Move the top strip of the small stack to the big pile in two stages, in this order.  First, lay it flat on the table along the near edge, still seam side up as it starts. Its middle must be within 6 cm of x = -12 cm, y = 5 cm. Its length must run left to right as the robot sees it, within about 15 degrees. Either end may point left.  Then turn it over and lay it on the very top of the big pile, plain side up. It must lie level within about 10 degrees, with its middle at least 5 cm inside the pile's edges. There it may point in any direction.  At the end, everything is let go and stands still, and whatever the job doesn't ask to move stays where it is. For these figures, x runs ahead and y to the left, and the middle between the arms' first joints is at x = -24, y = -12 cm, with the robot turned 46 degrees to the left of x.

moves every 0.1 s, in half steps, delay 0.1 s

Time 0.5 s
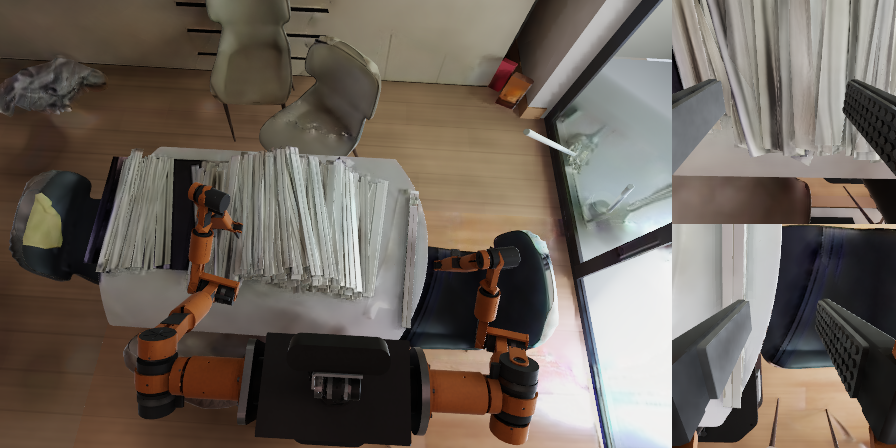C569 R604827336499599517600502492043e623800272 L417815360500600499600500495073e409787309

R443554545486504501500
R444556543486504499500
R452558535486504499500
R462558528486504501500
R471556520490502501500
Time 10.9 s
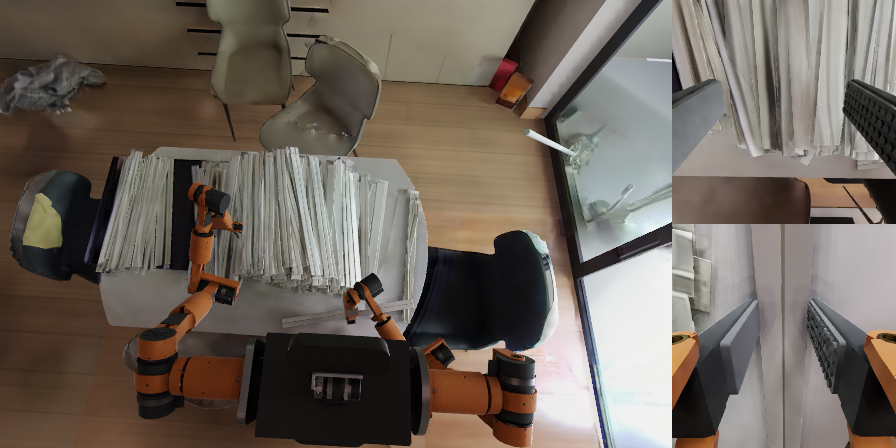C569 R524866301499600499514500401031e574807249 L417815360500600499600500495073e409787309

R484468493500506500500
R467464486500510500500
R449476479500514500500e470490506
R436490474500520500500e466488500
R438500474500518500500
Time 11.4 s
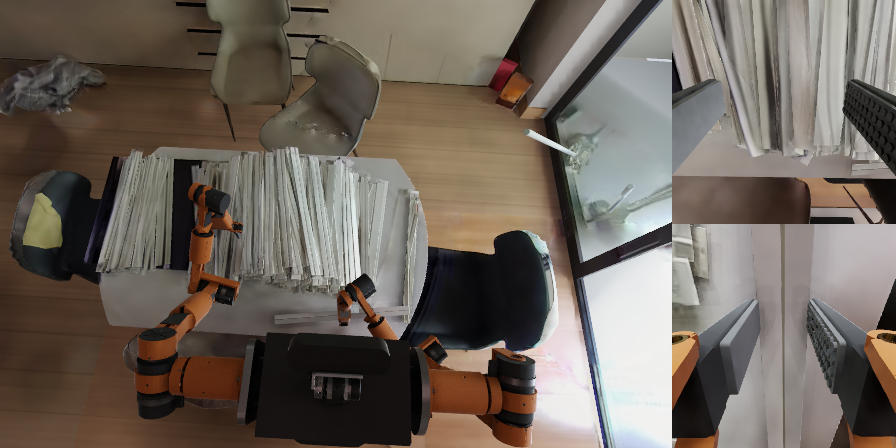C569 R514859297499600500502500400031e568805249 L417815360500600499600500495073e409787309

R440506475500516500500
R455518481500510500500
R467526486e500500506
R484528493e515506517
R496526500
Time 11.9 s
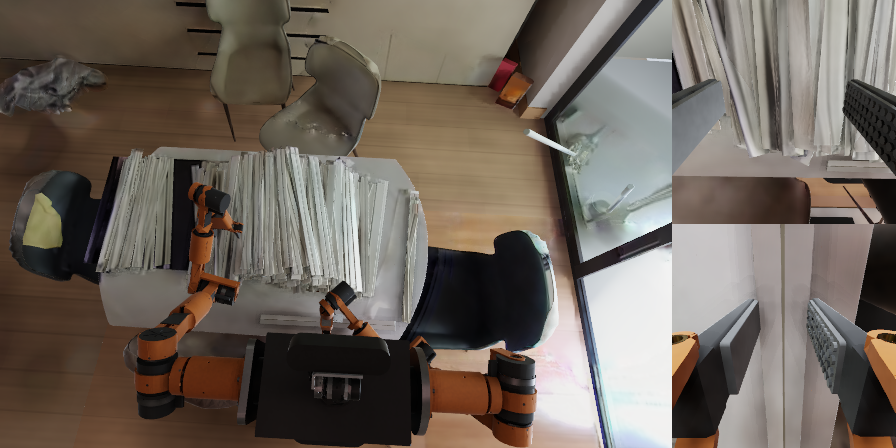C569 R503864292499600500494500400031e562803248 L417815360500600499600500495073e409787309

R500520500
R500514498
R500506498500502500518e513504511
R500502500500502500518e513504513
R502500502500500500514
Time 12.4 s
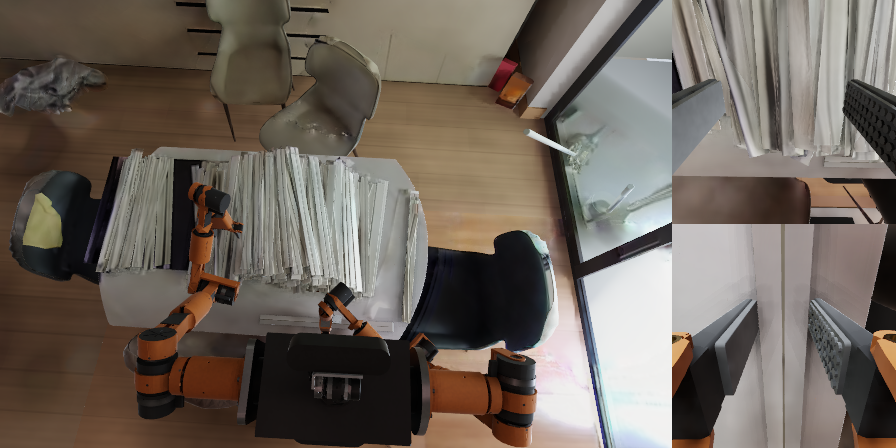C569 R503867292499600500493500400044e564803249 L417815360500600499600500495073e409787309

hold
hold
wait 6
R502488500
R504478500
R514474501
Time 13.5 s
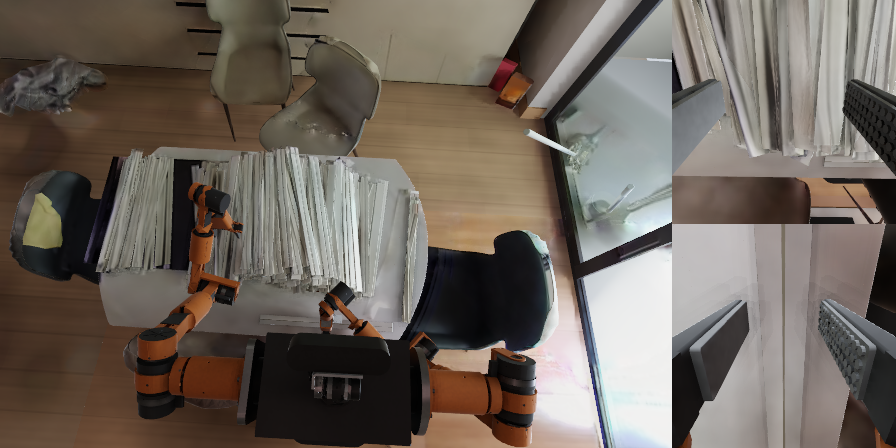C569 R504866292499600500493500400046e566804251 L417815360500600499600500495073e409787309

R524474501e525508519
R524484499e529508520
R522490501
R512494499
hold
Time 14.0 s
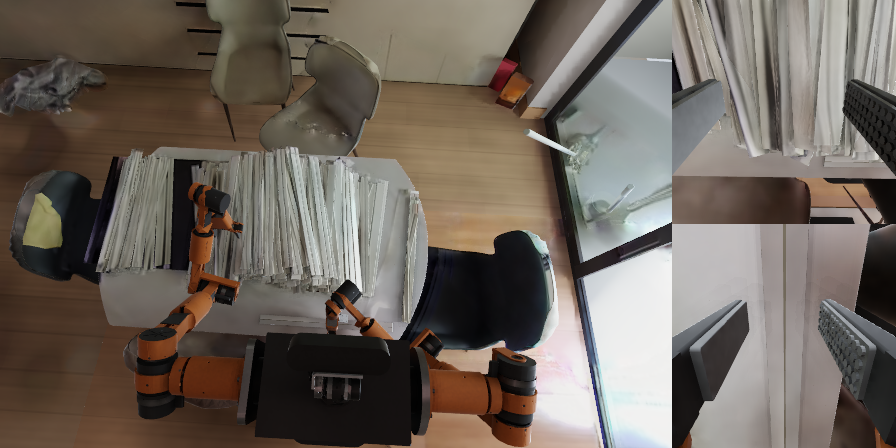C569 R509861292499600500493500400046e569805253 L417815360500600499600500495073e409787309

hold
hold
R500514500
R500528498
R500530498
R500528498
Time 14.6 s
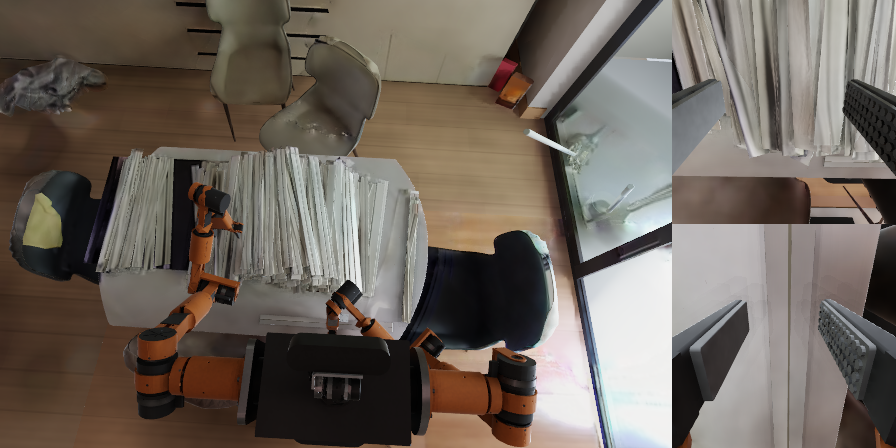C569 R509865292499600501493501400046e570805253 L417815360500600499600500495073e409787309

R500522498e517504509
R500516498e517502515
R500506502
hold
hold
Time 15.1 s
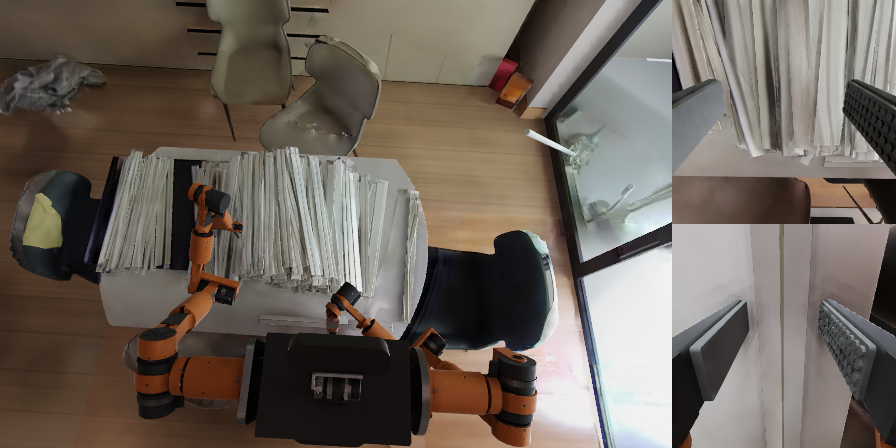C569 R509869291499600500493500400046e572806253 L417815360500600499600500495073e409787309

hold
R500500500500500500478
R500500500500500500478
R500500500500500500485
R500500500500500500494
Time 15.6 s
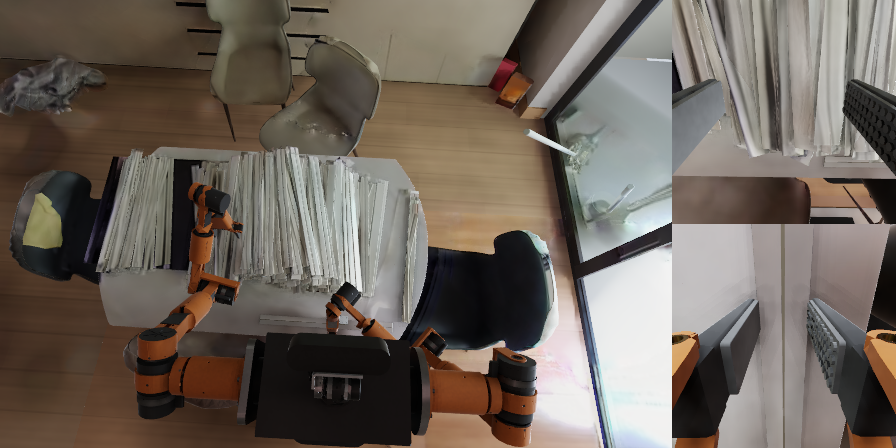C569 R509869291499600500493500400031e572806254 L417815360500600499600500495073e409787309

R500500500500500500494
R502500500500500500494
R500500500500500500504
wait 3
R500486500 L508496498500500500473
R500472502 L516492497500500500473
R500456506 L526486496500500500482
R500444508 L534482496
